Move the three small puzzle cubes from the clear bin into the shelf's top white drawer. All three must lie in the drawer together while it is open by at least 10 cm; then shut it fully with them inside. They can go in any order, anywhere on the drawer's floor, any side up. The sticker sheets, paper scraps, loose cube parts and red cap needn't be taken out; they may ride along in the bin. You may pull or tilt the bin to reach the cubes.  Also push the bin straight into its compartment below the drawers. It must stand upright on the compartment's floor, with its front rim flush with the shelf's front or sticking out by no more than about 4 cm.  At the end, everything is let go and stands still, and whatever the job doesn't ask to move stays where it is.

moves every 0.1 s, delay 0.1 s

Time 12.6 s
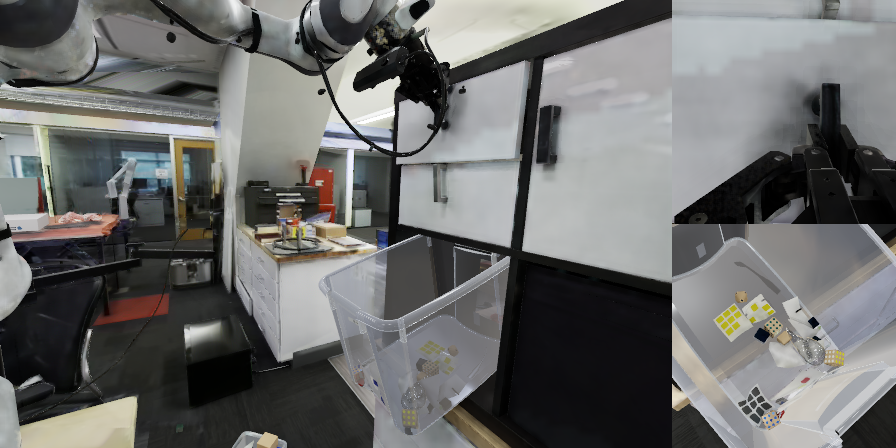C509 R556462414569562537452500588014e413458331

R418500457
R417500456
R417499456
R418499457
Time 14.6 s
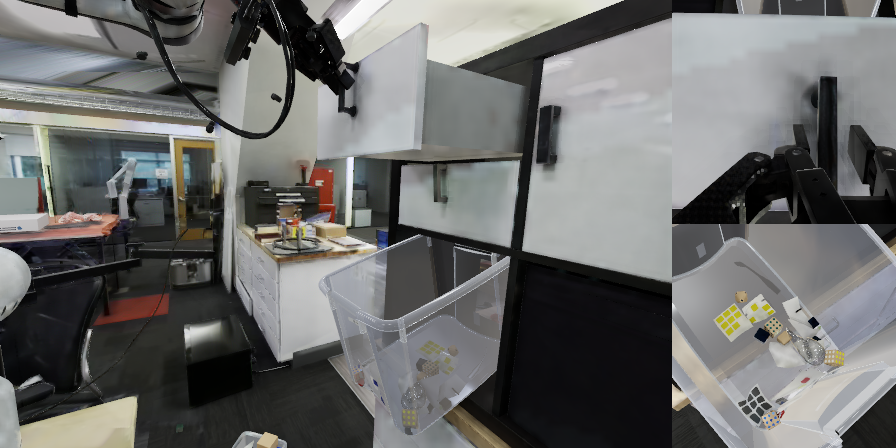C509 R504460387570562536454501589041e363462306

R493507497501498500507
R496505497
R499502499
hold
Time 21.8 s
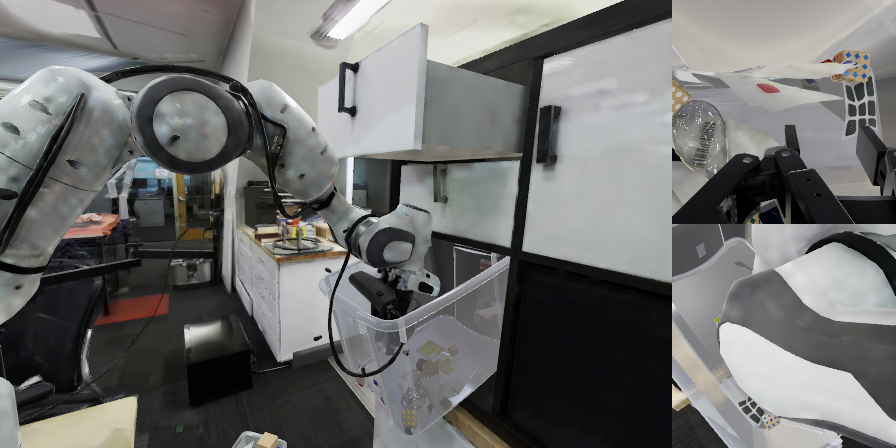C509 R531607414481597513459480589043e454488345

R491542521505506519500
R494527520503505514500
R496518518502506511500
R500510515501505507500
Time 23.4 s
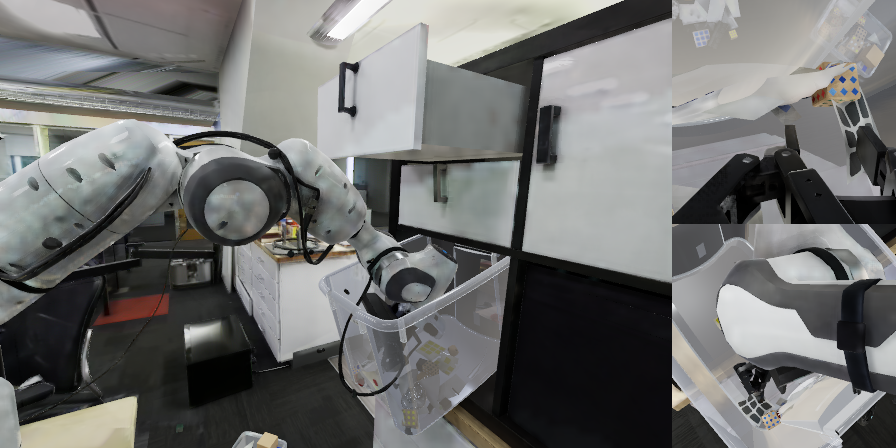C509 R528620420463591519471470591043e463504348

hold
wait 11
R495503501497502503500
R491506503495504506500
R489509506492506509500
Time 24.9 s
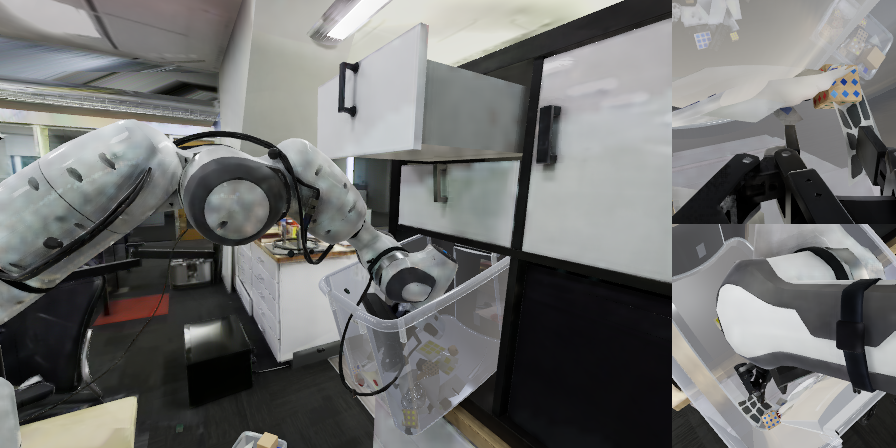C509 R526620419461590517472471591043e463505349

R490512509491508510500
R492515511490509510500
R494518511490509510500
R495517510491509509500
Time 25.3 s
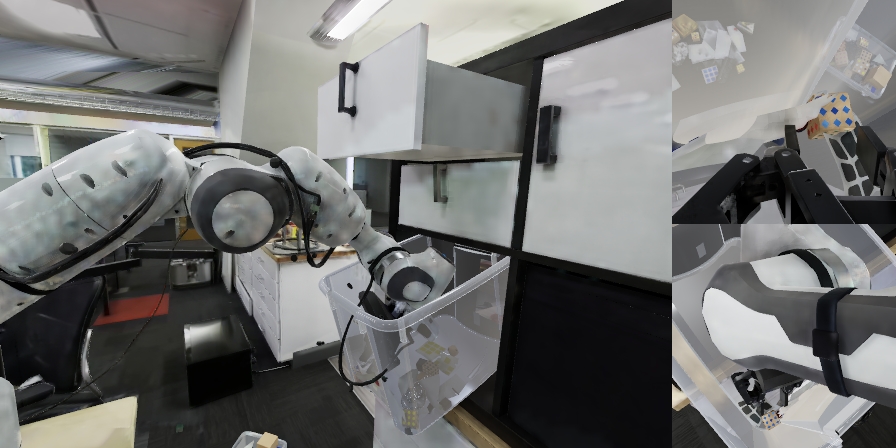C509 R521621420452587511480477595043e464510352

R497516509492508508500
R499514507493507506500
R501512506494507505500
R503509505496505503500
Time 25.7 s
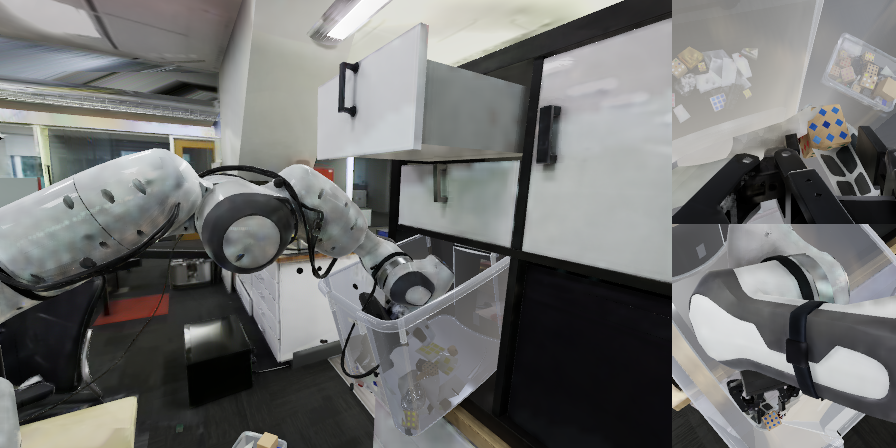C509 R518624422447584507486483598043e465516355

R504507504497504502500
R505506503498503501500
R505505503498503500500
R505505503499503500460
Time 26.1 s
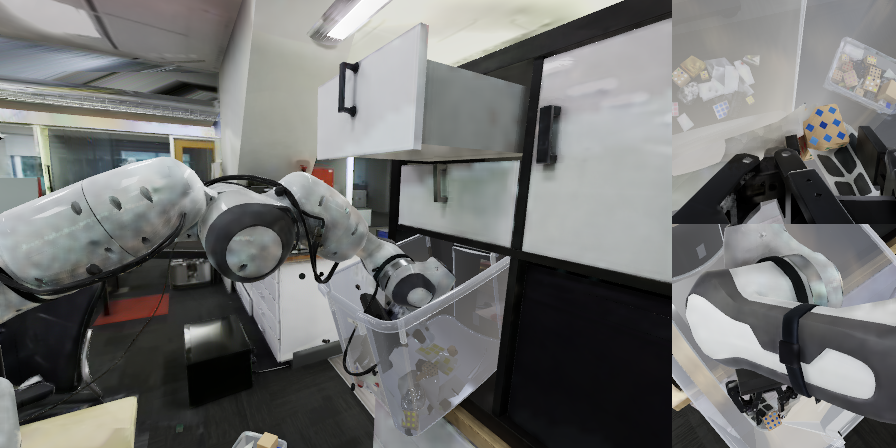C509 R518625422445583507488484598043e465519355

R504505503499503500460
R503505502499502500460
R502505502499502500470
R502505502500501500471
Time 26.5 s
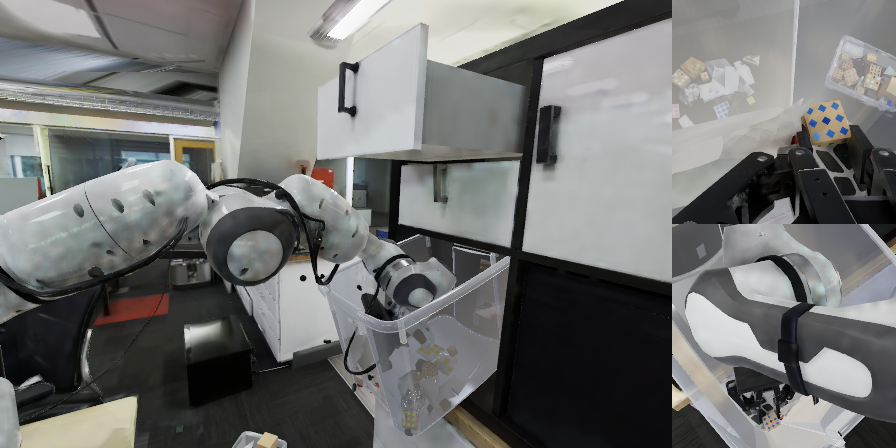C509 R519625422445583507490485598029e465520356

R502504502500501499471
R506502500504498496471
R511499499507496493490
R517495497512492488490
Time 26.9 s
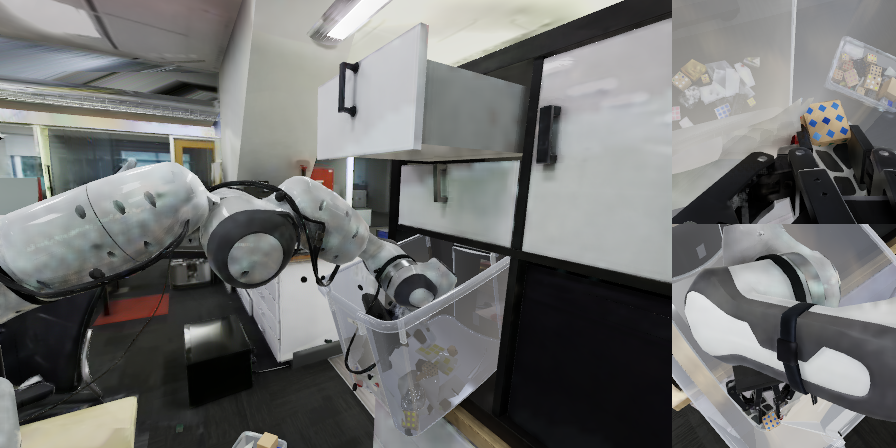C509 R519625423445583507489485598029e465519355

R523491494516489483490
R525484489517486479490
R524479485516485477490
R522466480512483474490
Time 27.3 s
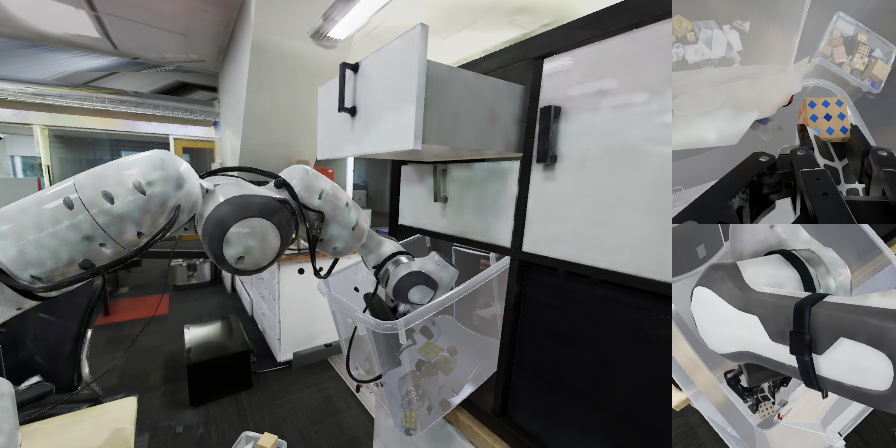C509 R528623424458590516477473594027e464512353

R519454477507482472490
R511440474500483472490
R504430473494486473490
R494431472490490475490
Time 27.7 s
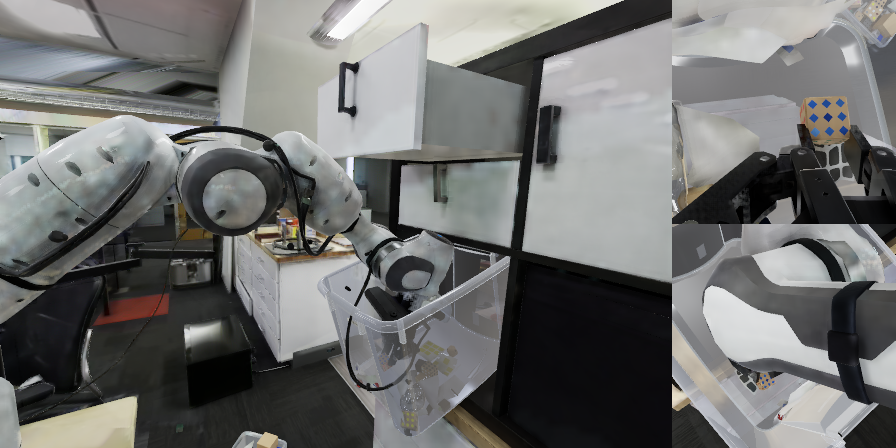C509 R539611422482597517460477589027e459498350

R488436470488493477490
R483450471488497481490
R482460472490498484490
R483476476493499489490
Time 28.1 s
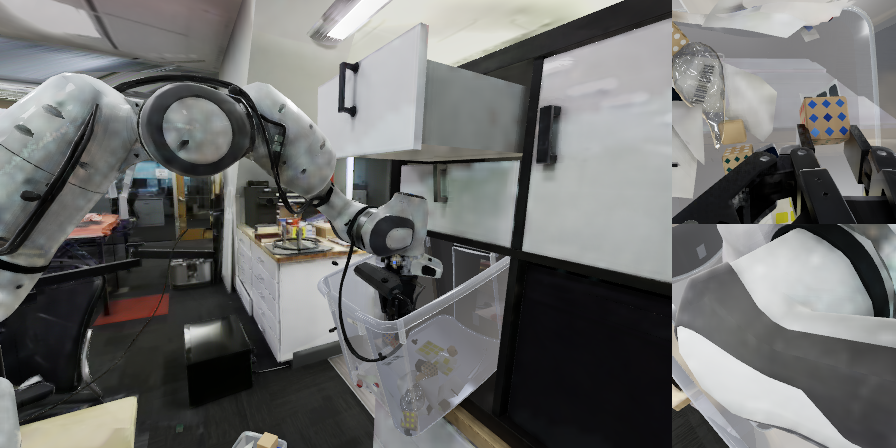C509 R540594419500600507454494588027e450485349

R485487479495499493490
R488494481497498496490
R490496484498498497490
R491496486498498497490
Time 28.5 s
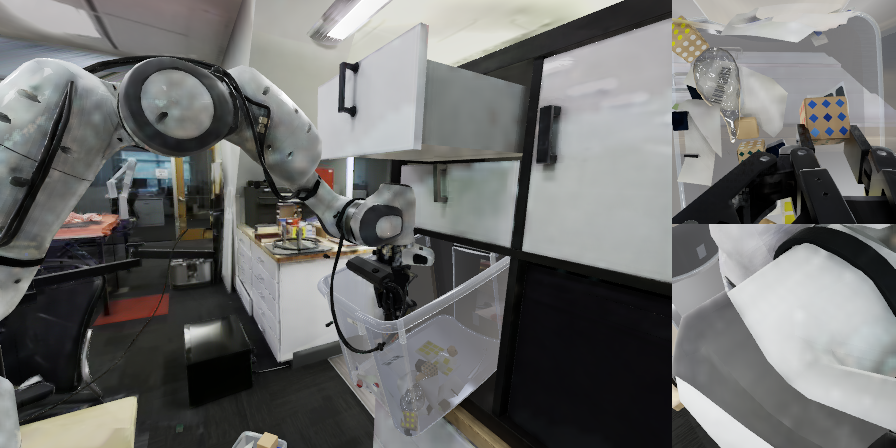C509 R538592416503600505454497589027e446480348

R491495487498498497490
R489496488498498498490
R487499489
R488503491
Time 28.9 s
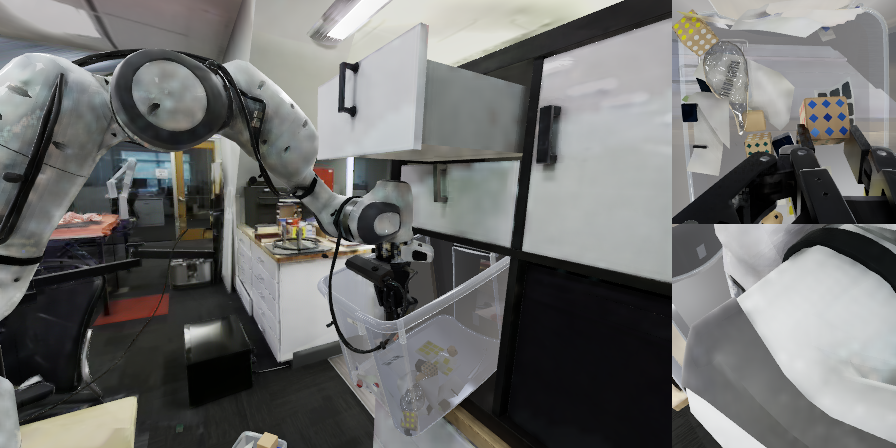C509 R538589415507600504453500588027e444478348

R491507493
R495508496
R499506499
R502503501
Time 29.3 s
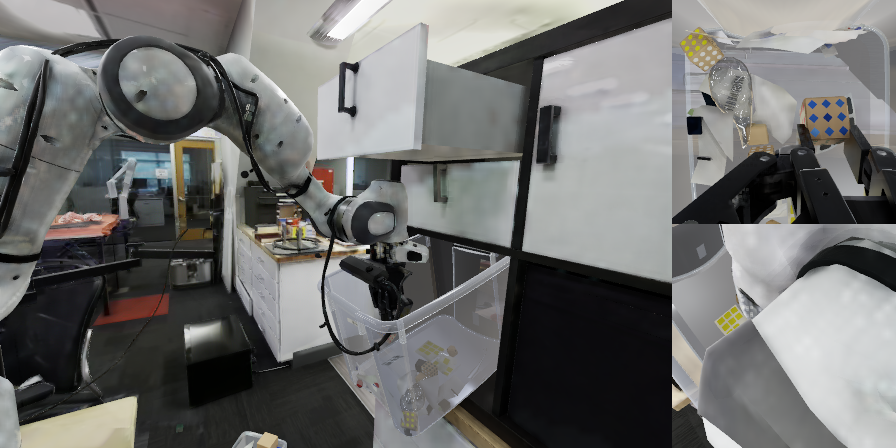C509 R535591413506600503453500588027e442477347

R503501502
R504500502
R503500503
R503500503
R503500503
R503501503
R502501503
R501502502
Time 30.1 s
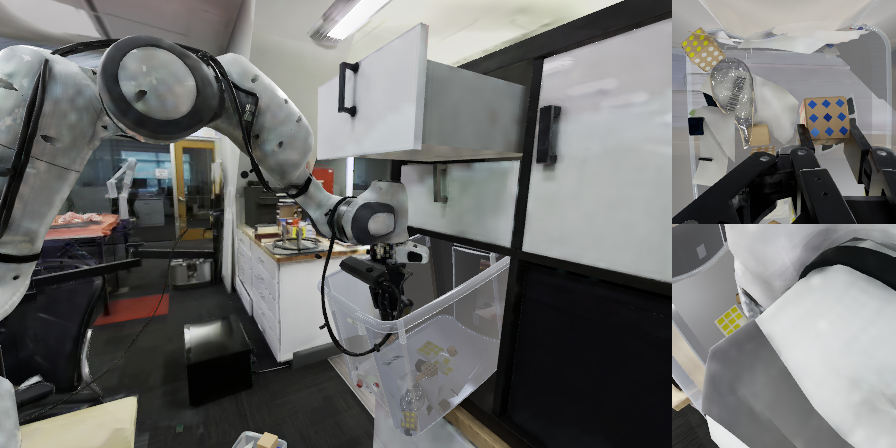C509 R536590413507600503453500588027e443477347

R501503502
R500502502
hold
hold
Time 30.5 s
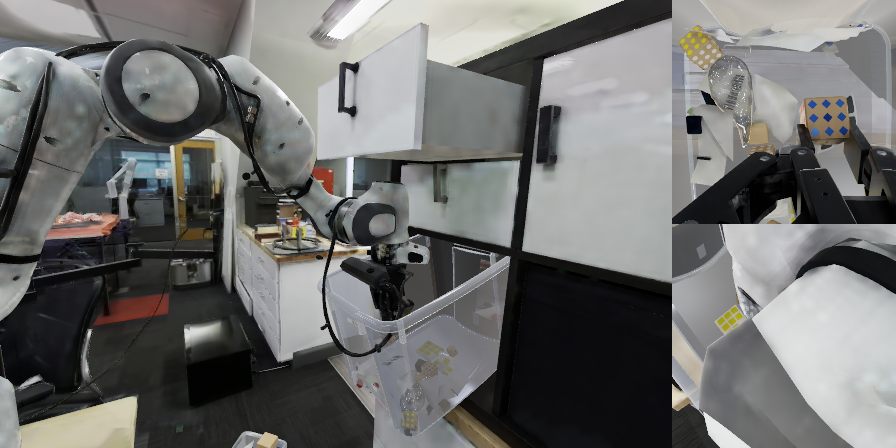C509 R536591413506600503453500588027e443477347

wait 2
R499499498
R498500498
R496494499502499496490
R493488500505498491490
R488480499509497483490
R481472496512496478490
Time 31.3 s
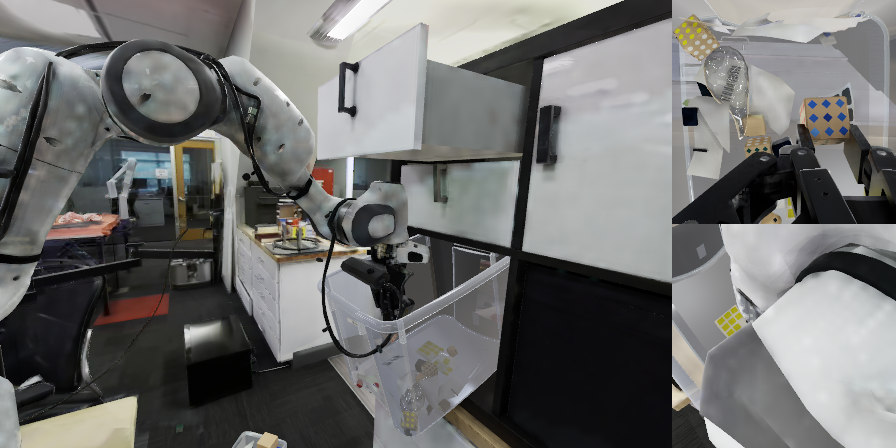C509 R538590416513599508452499587027e441475346

R471463490514497476490
R464456485514497475490
R454441479515498476490
R447428475516499476490
